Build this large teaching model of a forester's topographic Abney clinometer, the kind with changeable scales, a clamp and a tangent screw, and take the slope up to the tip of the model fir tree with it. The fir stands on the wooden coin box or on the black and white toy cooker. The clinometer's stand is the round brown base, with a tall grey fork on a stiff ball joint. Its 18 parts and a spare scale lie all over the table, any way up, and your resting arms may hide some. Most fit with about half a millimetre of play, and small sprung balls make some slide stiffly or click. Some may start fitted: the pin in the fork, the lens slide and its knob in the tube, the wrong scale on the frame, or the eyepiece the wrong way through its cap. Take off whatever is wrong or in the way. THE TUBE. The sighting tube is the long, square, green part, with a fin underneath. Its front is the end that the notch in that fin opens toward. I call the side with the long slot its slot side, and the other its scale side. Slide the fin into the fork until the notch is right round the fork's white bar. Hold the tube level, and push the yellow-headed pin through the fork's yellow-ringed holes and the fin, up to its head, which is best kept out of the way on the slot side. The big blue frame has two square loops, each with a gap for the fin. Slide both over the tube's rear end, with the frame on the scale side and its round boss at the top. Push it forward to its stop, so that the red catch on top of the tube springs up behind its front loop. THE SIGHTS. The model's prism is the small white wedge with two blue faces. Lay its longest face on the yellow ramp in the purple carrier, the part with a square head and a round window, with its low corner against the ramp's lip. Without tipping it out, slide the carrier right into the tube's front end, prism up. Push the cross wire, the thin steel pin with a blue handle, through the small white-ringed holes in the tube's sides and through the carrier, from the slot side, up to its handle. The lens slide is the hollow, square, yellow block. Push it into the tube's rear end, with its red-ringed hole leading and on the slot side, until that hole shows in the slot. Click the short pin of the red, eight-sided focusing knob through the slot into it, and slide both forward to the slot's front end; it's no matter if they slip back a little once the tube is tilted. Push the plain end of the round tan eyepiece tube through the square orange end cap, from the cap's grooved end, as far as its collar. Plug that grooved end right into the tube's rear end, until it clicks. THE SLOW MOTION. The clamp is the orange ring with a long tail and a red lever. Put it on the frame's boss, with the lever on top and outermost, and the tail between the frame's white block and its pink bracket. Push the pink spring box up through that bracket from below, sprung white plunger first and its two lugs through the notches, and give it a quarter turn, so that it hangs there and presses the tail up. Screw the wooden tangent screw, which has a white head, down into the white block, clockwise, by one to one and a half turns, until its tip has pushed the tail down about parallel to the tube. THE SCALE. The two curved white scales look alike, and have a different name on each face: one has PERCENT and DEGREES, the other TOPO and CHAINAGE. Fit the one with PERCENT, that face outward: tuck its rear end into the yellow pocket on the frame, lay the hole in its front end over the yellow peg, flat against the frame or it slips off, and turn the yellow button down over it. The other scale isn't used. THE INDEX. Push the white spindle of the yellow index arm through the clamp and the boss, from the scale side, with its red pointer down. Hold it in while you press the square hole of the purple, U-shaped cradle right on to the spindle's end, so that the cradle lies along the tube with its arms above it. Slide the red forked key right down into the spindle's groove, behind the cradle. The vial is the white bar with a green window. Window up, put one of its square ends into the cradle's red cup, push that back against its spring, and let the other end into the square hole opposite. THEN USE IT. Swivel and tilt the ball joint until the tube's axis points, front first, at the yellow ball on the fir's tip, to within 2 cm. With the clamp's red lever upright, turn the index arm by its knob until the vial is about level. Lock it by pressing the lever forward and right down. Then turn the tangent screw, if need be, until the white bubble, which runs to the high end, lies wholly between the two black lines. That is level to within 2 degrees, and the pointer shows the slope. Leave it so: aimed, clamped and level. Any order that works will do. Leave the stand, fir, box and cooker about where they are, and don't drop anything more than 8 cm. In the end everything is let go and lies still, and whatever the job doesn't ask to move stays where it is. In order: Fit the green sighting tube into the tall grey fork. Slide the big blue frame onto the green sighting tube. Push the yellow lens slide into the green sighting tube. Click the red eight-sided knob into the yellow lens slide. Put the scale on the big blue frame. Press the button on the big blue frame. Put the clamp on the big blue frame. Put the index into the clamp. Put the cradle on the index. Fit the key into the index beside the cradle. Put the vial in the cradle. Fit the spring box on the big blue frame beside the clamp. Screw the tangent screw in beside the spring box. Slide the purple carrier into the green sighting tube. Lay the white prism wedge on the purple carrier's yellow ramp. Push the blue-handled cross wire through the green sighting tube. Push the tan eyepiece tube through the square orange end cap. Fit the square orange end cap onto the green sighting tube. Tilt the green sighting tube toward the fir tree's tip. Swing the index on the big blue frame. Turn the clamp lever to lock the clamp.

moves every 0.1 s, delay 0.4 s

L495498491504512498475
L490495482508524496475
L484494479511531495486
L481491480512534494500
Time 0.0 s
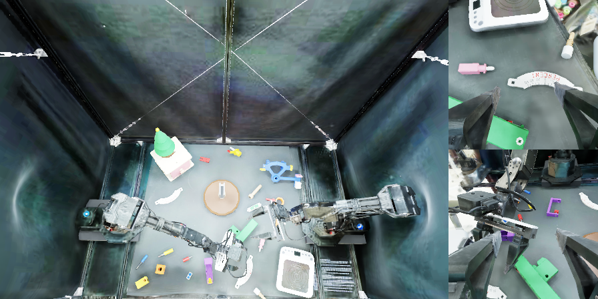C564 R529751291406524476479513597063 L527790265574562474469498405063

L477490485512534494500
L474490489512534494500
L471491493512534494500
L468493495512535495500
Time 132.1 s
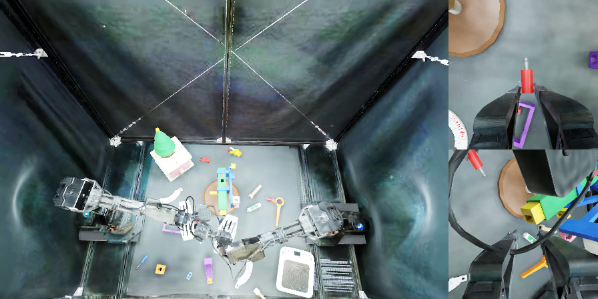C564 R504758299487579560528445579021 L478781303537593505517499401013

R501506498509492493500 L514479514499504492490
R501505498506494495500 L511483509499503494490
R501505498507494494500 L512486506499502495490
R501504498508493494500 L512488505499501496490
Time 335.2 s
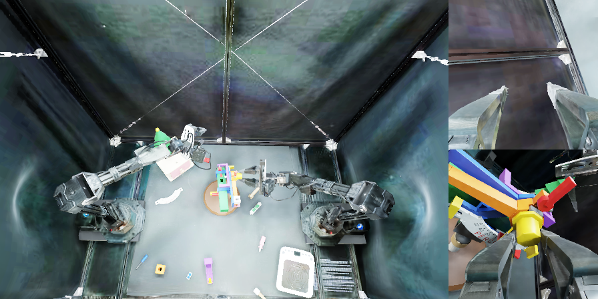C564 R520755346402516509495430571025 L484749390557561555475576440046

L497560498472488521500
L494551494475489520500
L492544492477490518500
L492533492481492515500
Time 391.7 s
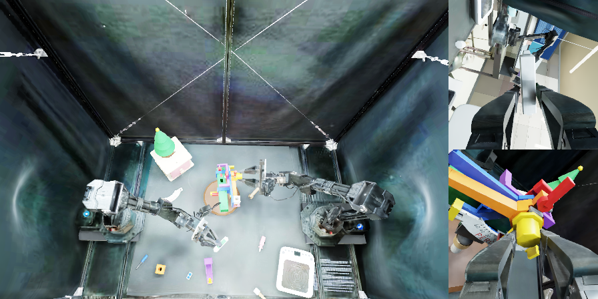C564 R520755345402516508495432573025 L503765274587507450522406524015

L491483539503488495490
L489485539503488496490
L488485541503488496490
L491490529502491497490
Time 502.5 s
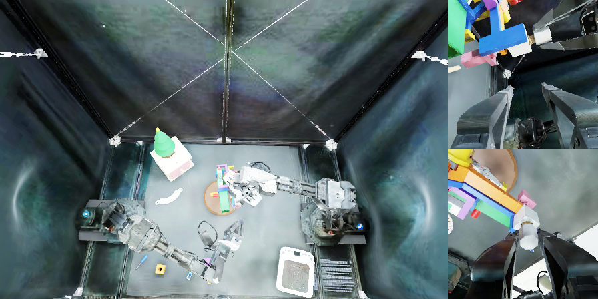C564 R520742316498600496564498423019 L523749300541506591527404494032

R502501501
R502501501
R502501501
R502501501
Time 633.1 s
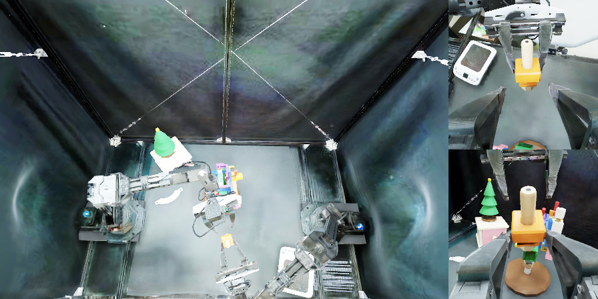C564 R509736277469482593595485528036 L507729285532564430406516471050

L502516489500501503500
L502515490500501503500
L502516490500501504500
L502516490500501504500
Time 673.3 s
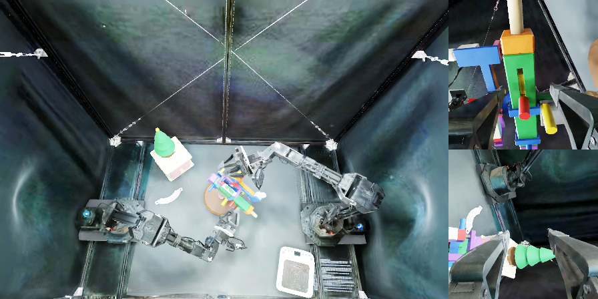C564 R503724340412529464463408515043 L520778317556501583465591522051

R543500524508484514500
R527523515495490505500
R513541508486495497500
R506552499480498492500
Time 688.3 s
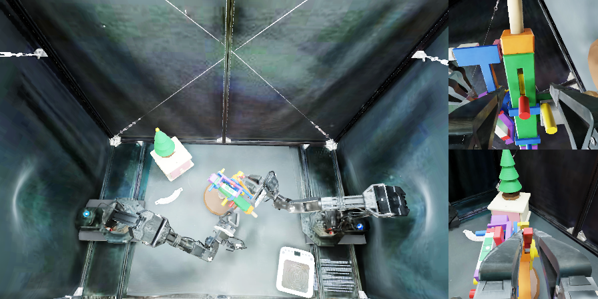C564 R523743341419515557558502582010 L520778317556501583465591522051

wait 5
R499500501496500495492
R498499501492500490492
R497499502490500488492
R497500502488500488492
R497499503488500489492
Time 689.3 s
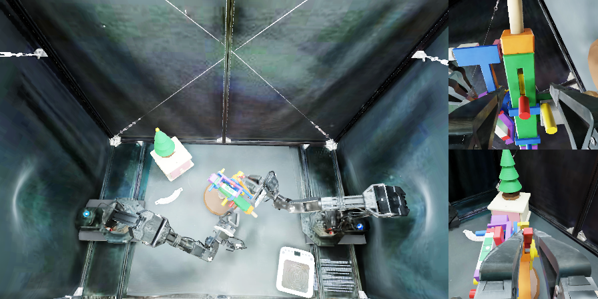C564 R523743341419517557558501582009 L520778317556501583465591522051

R497499503487500489492
R497499503487501489492
R496499504487502489492
R496500503487502489492
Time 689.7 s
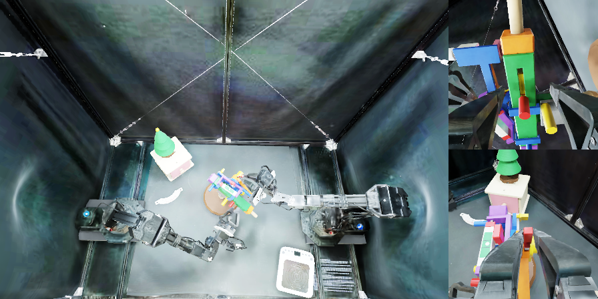C564 R522743341424536553557499582009 L520778317556501583465591522051

R496500504487502489492
R496500504487502488492
R495500503488501488492
R496500504488501488492
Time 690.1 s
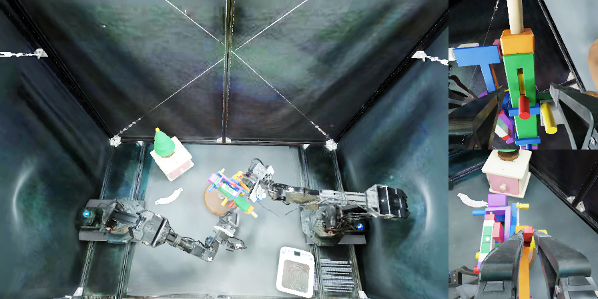C564 R521744342431555548557499582009 L520778317556501583465591522051

R495500503489501488492
R496501503489501488492
R495500503489501488492
R496502503489500488492
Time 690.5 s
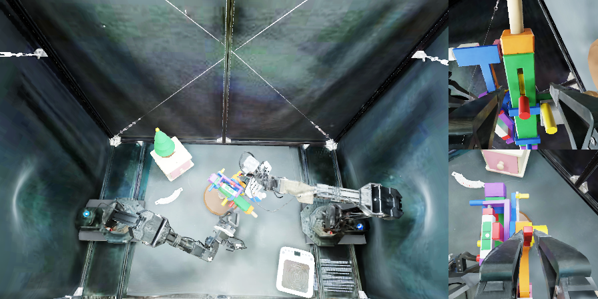C564 R520744342443572539557501582009 L520778317556501583465591522051

R496501502489500488492
R496502502489500488492
R496502502489500488492
R497503502489500487492
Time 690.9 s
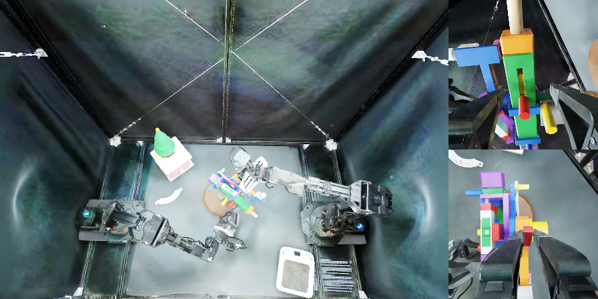C564 R520745343456585530557501582009 L520778317556501583465591522051

R497503502489500487492
R497503501490500487492
R497503502490500487492
R498504502489500487492
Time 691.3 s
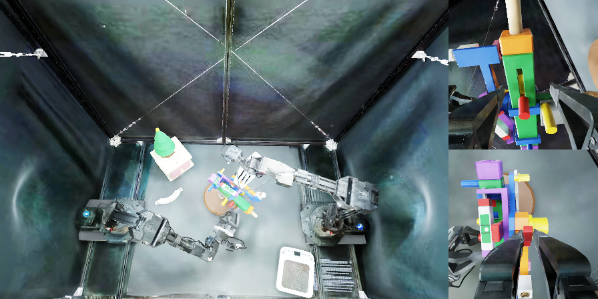C564 R519746343471594518557502582009 L520778317556501583465591522051

R498504501489500487492
R497504501489500488492
R498504501489500488492
R498503501493500492492
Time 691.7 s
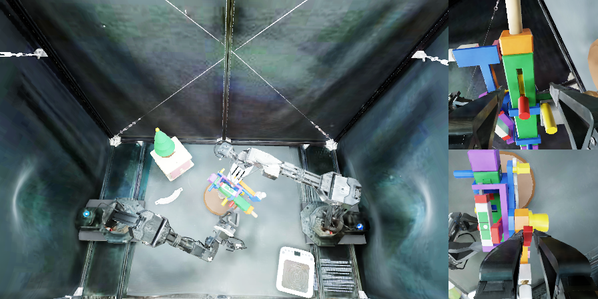C564 R519746344488599506558502582009 L520778317556501583465591522051

R498502501497500497492
R498501500
R498502500
R499502500
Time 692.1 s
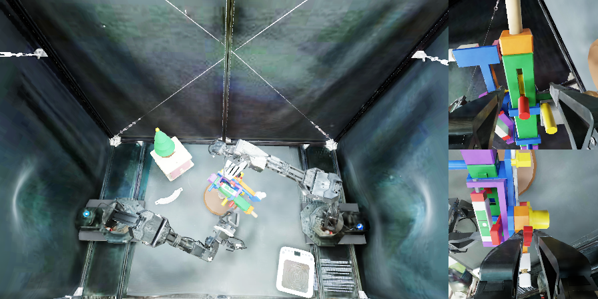C564 R519747344503600495558502581009 L520778317556501583465591522051

R498502500
R499502500
R499502501
R498501500
R498501500
hold
R498501500
R498502500
R498502500500500500517 L494500491500498500500
R498502500500500500517 L487501481501497500500
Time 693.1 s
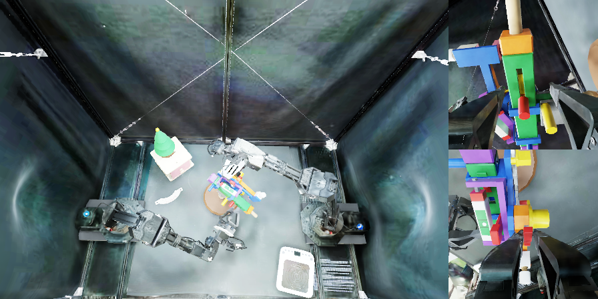C564 R519747344504600494558502581009 L520778317556501583465591522051

R499490500500500500512 L481501470502496500500
R501475499 L479502464502496500500
R507467497 L478503463502496499500
R512465495 L478504465502495499500
R524472491 L480504468502496499500
R532478488 L482504471502496500500
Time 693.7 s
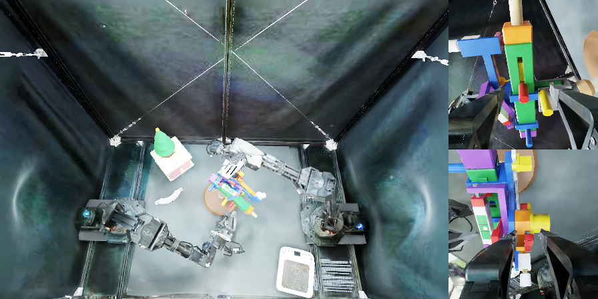C564 R517746344504600494558502582025 L514777310552499586465591522051

R533481488 L486505478502497500500
R530484489 L489505483501497500500
R527487490 L492505487
R524488491 L493504488
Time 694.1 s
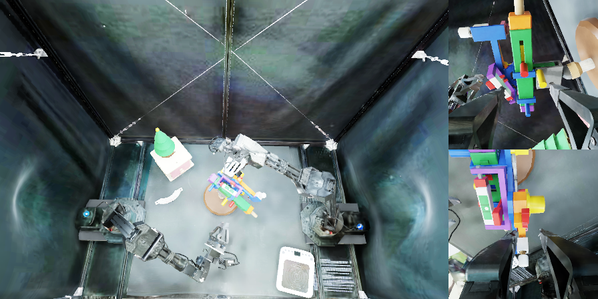C564 R523738342505600494558502582025 L506777299547496588466591522051

R521490493 L495505490501499501500
R515492495 L497505492
R513493496 L499505495
R512493495 L500505497
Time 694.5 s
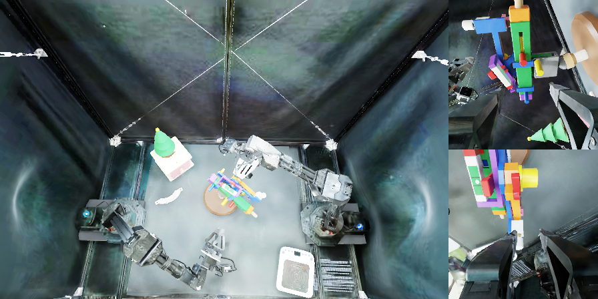C564 R531735339504600494558502581025 L503777294545496589466591522051

R513493495 L500505497
R513493495 L500505497
R513494496 L501505497
R512494496 L501503498
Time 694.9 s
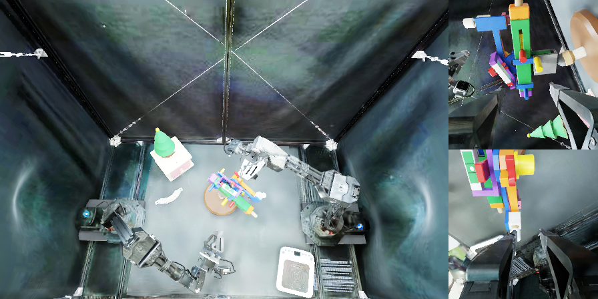C564 R535734338504600494559502581025 L502777293545496589466591522051

R509495497 L500502499
R507496498
R506496498
R505497498
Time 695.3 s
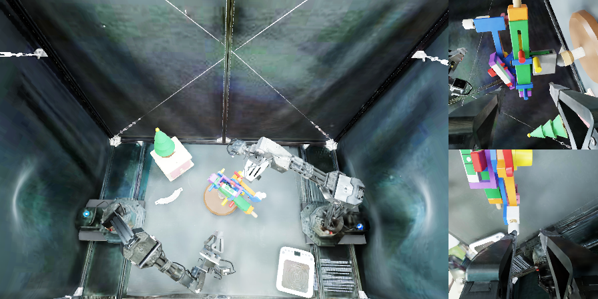C564 R538733337504600494558502581025 L502778292545495589465591522051

R505496499
R505496498
R504497499
R503499499
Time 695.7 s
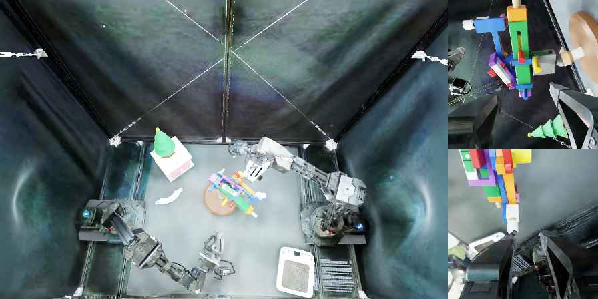C564 R538733337504600494558502581025 L502778292545495589465591522051

hold
hold
hold
hold
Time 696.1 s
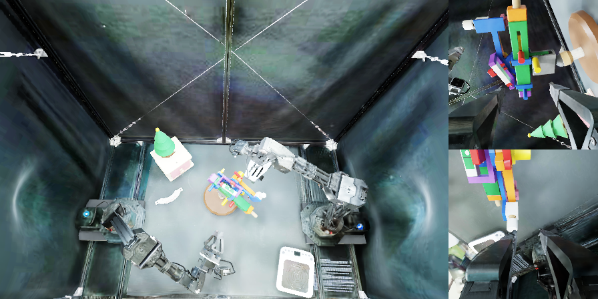C564 R539732336504600494558503581025 L502778292545495589465591522051

hold
hold
hold
hold
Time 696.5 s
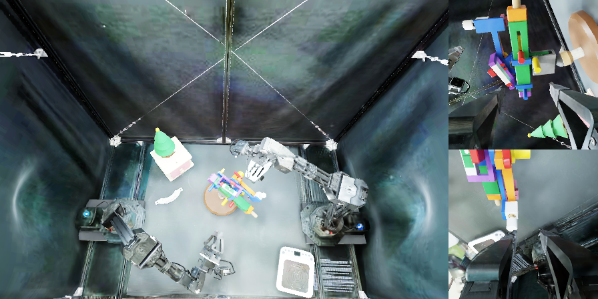C564 R539732336504600494558502581025 L502778292545495589465591522051

hold
hold
hold
hold
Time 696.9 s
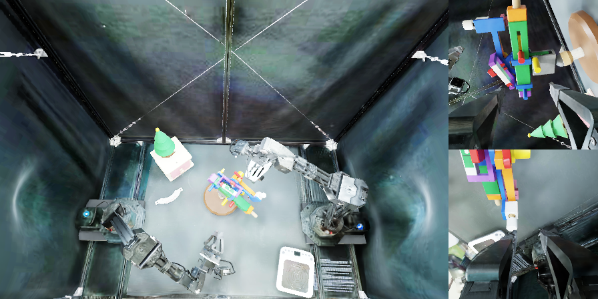C564 R539732336504600494558502581025 L502778292545495589465591522051

hold
hold
hold
hold
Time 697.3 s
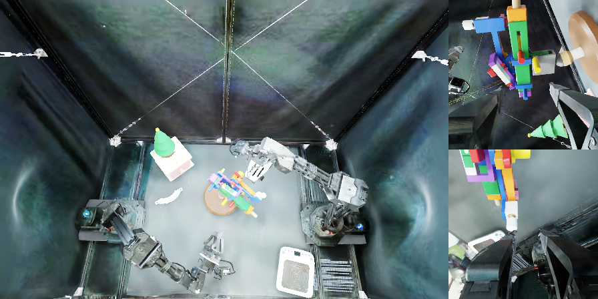C564 R539732336504600494558502581025 L502778292545495589465591522051

done
